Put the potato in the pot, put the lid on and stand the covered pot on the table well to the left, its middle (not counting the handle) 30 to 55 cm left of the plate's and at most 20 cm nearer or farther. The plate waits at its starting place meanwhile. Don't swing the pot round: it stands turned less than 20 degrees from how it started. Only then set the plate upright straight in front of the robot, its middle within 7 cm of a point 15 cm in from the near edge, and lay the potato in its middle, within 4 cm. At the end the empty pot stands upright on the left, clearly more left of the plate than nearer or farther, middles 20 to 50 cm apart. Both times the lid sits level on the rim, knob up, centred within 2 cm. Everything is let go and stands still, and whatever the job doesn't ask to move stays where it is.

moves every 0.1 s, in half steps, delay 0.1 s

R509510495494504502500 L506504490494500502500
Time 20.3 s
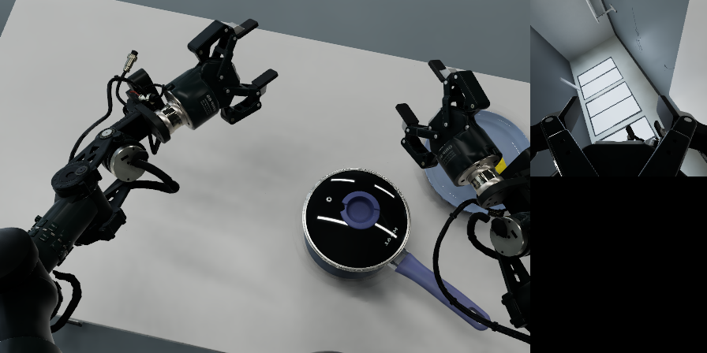C570 R553732373458515590537413532089e596715254 L502731387577505564469415543089e426705292

R520520490490508503500 L511508480488502503500
R537536482483514505500 L516512467481504507500
R548550477477518506500 L520516458475504509500
R539540481483514505500 L517510464481504507500
R539538481483514505500 L517512464481504507500
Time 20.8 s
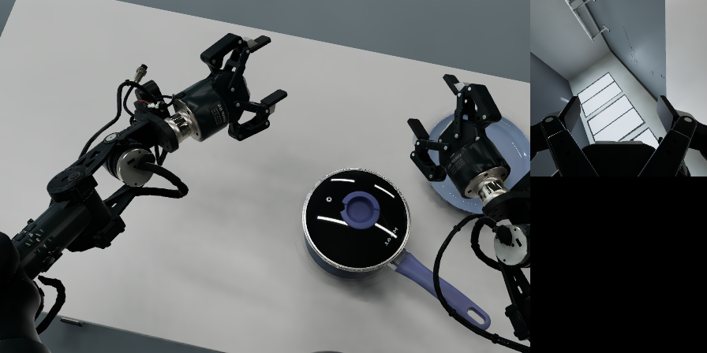C570 R561741369468527591544420539089e598717250 L507734379578519560475422557089e421703290

R546546477479518506500 L520516458475504509500
R540542479483516505500 L521510461479504506500
R538540480481516505500 L521508461481504507500
R546546477477518506500 L524514456475506509500
R540538481483514505500 L521510463479506508500
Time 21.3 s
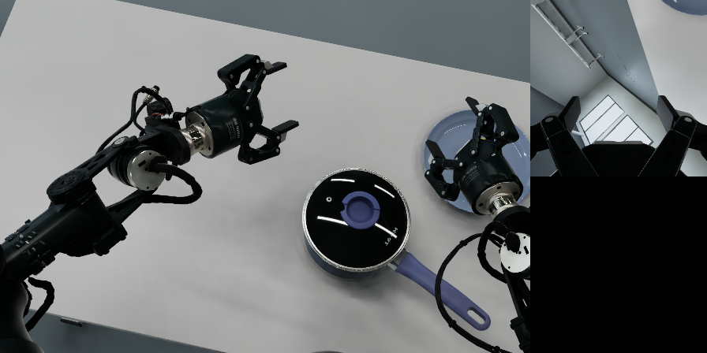C570 R572752364480542588555430546089e600718246 L513738368578538551483435574089e419701291

R540540479481516505500 L521510463481504507500
R545548476477520508500 L525514454475504509500
R538540480483516507500 L525510460479506508500
R540542479481514505494 L527508462481506507500
R548548477477518506494 L527514455475506509500
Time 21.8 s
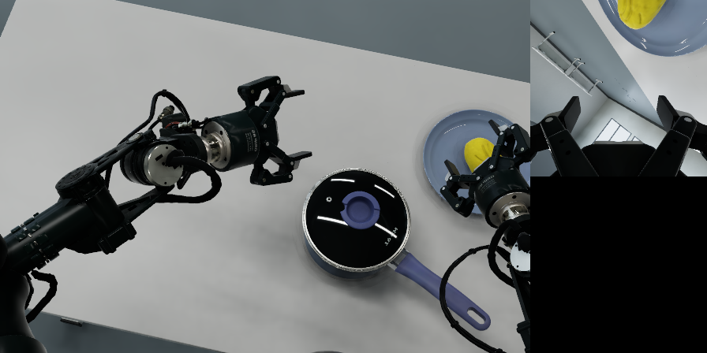C570 R581762358489556582565442548087e600718244 L518742358576552539489450586089e421699293

R543538482483516505500 L527510460479506506500
R539536481483516505500 L527510460479504506500
R546544477477518506500 L528516451473504509500
R535536484483514505500 L527510460479506508500
R524524489488510503495 L527510460479506508500e525472522
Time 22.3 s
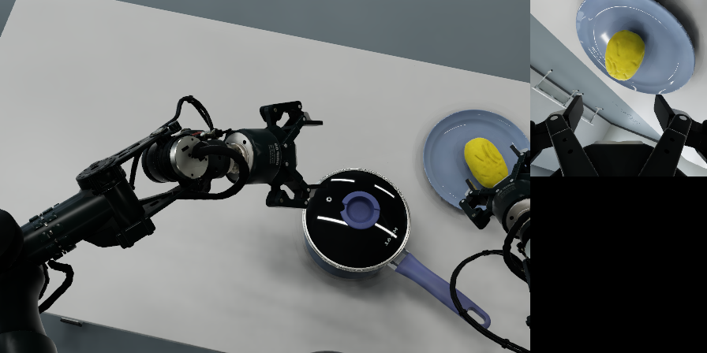C570 R593773353499570571575453547084e600718245 L524746347573564523496470595089e426696296

R516520490491508505495 L527516455475504509500e529466523
R513512494493506504500 L521508470483504507500
R504506499 L518506475485504506500
L516510473485504506500
L518508475486504504500e523474515
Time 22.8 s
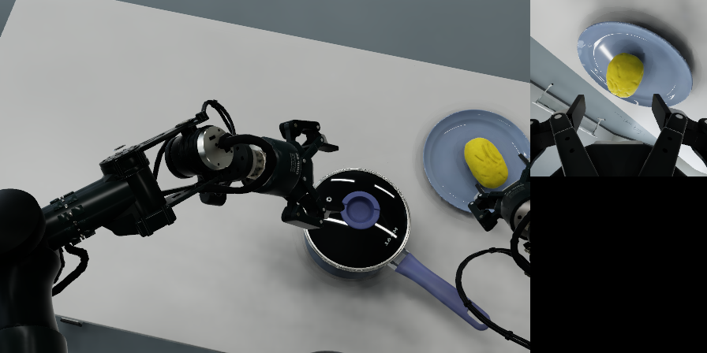C570 R596776352500573568578457546079e600717246 L529749338569572508501488599089e431692300

L513506480489502505500e518468514
L508502490495502505500
L508502492
L508504490494502502500
L507504488492502502500e515472510
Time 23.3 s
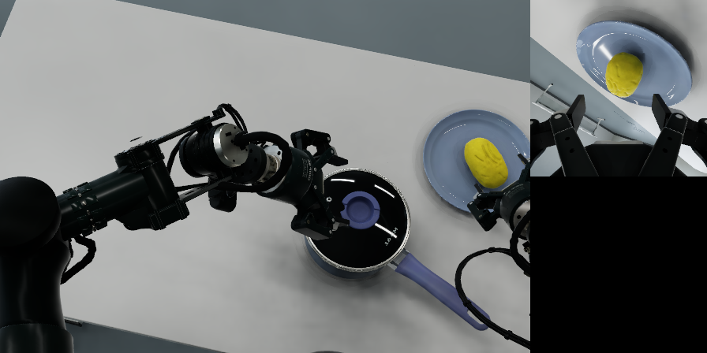C570 R595776352500574568578457546079e600717247 L531751334567574502502496600089e435688302

L509504487492502502500e516466512
L503502495497502505500
L503500497
hold
hold
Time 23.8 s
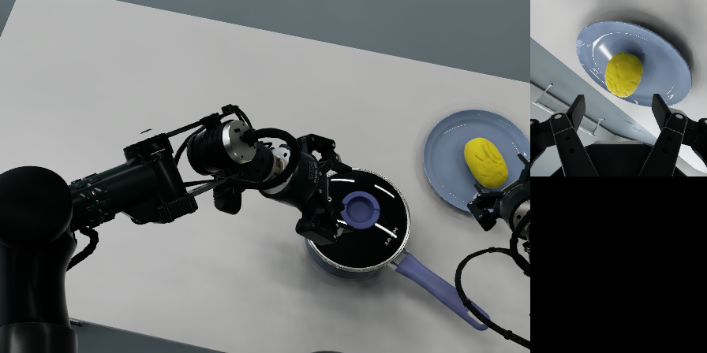C570 R595776352500574568578457546079e599717247 L532751332566575498503500600089e438684304

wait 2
R500510506501504502500
R497520513499508504500
R494536524496514507500 L508516498
R495546535494520510500 L516532498e521500503
R492542531496516509500 L523548494e533506501
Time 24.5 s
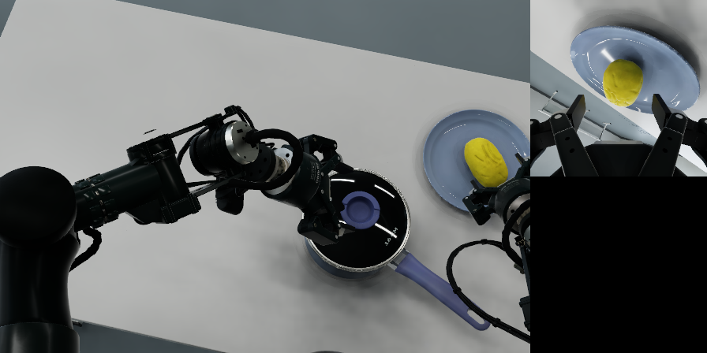C570 R596783356503576565584463539079e594717252 L534755331566575497503501600089e440685304

R491532527498508507500 L526550497
R496520518 L522536496
R499510511 L511524495
R502504506502500499460 L504512499500500500460
R501500502501500498460 L502506499500500500460
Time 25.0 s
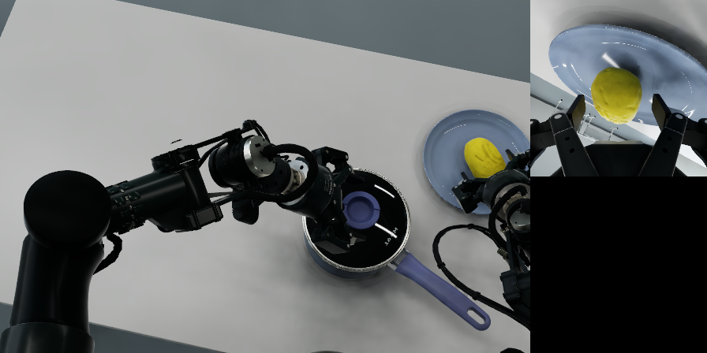C570 R595788360503576565587466536067e587716260 L538762331566575498503500600077e446687304

R500500500499500498460 L500502500500500500460
R500502500500500500460 L500502500500500500460
R502502499500500500460 L500502500500500500460
R502500499499500498460 L500502500500500500460
R502492499 L498498499
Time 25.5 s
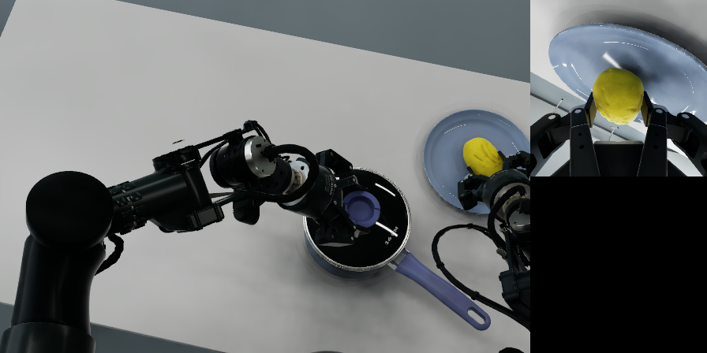C570 R595788360504576565587465536053e588716260 L538762331566575498503500600062e446687304

R500486500 L498494499
R504456499 L498476501
R506430498 L501458502e492462508
R509432502 L503452505e494458510
R508448500 L500460508
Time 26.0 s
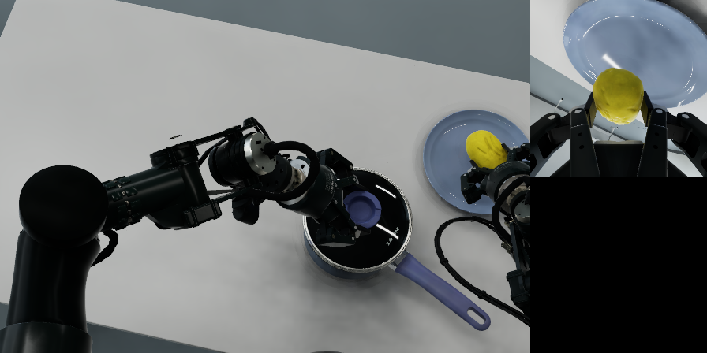C570 R594776360504576565586465536053e592715257 L538757330566575497504501600062e445684304

R506474498e520488497 L500478506
R504490501e512490499 L501488504
R508496500 L503492503
R506496500 L503492503
R506498500 L503494503
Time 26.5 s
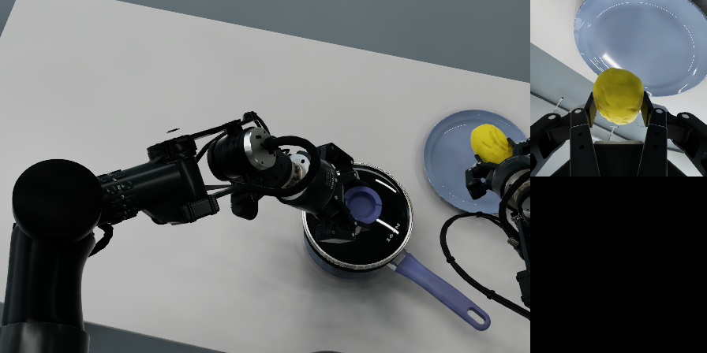C570 R594773360503576565586465536053e594714257 L538755330565576497504500600062e444681305

R506500500 L503494503
L501494504
L501496504
hold
hold
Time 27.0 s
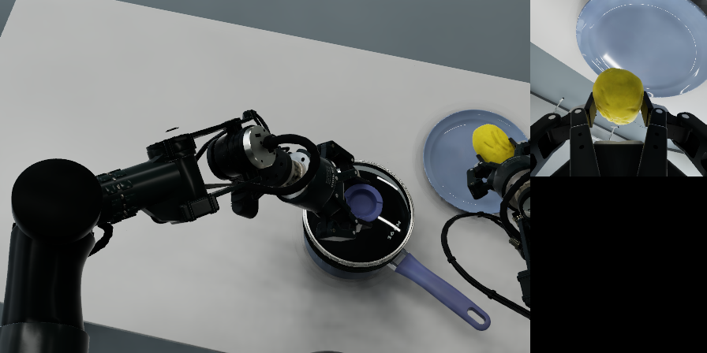C570 R594773360504576565586465536053e595713256 L538754331566575498503500600062e444681305

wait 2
R486492493498498501490 L489496507500496500490
R471486485494496502490 L479492516
R454480475491494505490 L460488529500492500490
R444476469490494503490 L452484538502488499490
R458468474491492496490 L451484540500488500490
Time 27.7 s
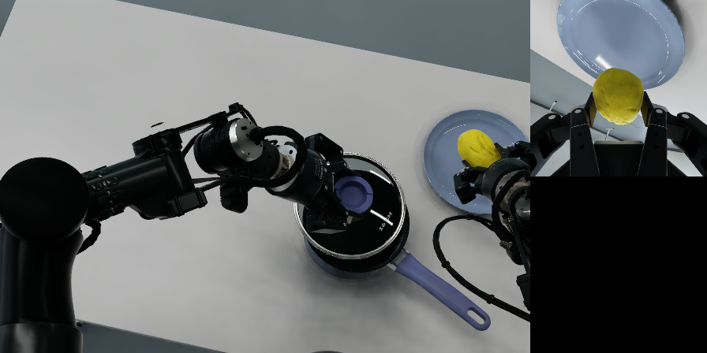C570 R585770356499580561587471540053e599708257 L532751336567575502498500600062e440679305

R459464470489492497490e545398527 L450486538501488502490e473472499
R457458470491490496490e528406528 L448486539501488502490e473468499
R452456475493490496490 L445482544502488501490
R468472490498494499490 L466490528500492500490
R465478486496494499490 L467492523500494500490
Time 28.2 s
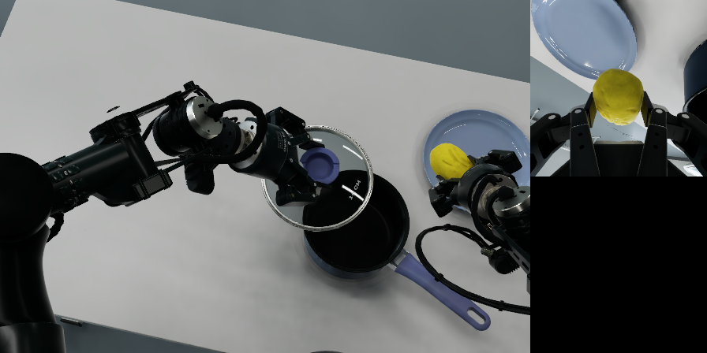C570 R573763348495585553584474548053e606688263 L520747345566575508489500599062e432674304

R451482472490494501490e493448520 L460488527500492500490
R437472471490490503490 L449484541501488502490
R437478473492488502490 L460488529501490502490
R434490470490490501490 L472494520501494502490
R431496467490490501490e472464526 L479496514e498482499
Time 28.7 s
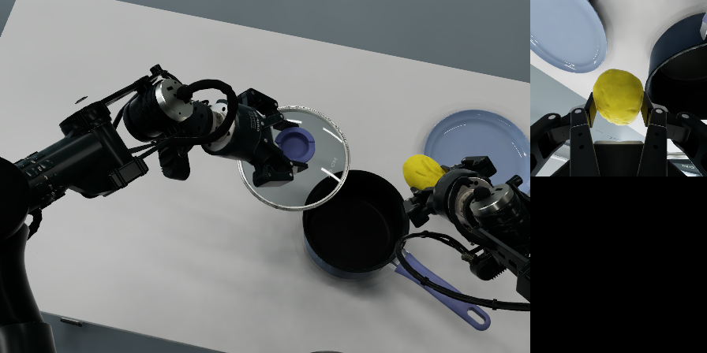C570 R560760340491589544582482555053e604679267 L512744351565575512482500598062e428671303

R456494483496492501490 L486498510e502482501
R456496481494492502490 L493498506
R442500470490492503490
R426500464488490503490e463474524
R457500478494494500490e470470518 L496504501
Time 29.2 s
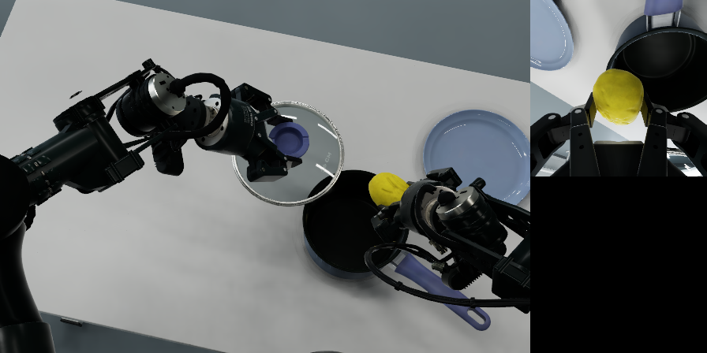C570 R546760333486593535579488561053e598675272 L511743352565575512482500598062e429669303

R457510487496492499490 L496504501
R445526479492492502490
R456522481492494502490
R478540495e465498517 Le504488501
R487562507e458508520 Le504488501
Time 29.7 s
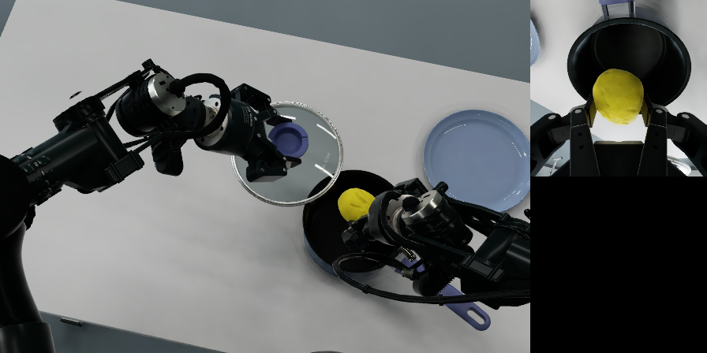C570 R538765330485594532576491564053e590675276 L510744352565575512482500598062e429669303

R487550506
R487548506
R487552506
R488550501e469522508
R490538501e471512508
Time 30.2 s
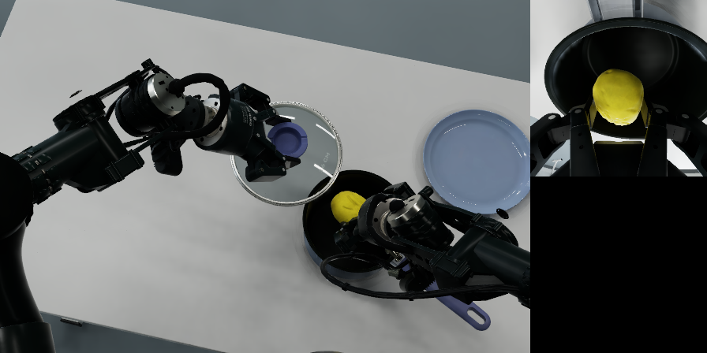C570 R536778333485594532576491564053e583679278 L510744352565575512482500598062e429668303

R492528502
R492524502
R491522498
R491520498
R493518498
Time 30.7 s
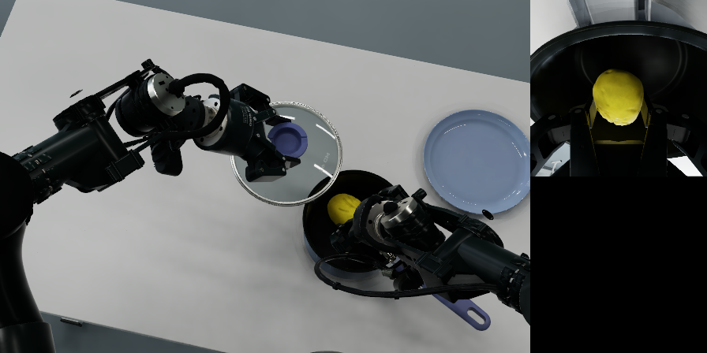C570 R535783335485594532576490564053e579682279 L510744352565575512482500598062e429668303

R493518498
R493516498
R493514498
R493508498
R493504496 Le502490501
